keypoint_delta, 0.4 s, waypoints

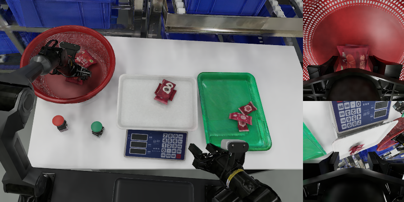R 219 666 147, -38 62 69, -90 -42 -12, 56. L -232 823 473, 6 96 28, -98 1 21, 71. Camera 857, 9 91 41, 100 -10 0

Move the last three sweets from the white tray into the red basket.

R500500500504502501496499499 L513396495498500503506499500
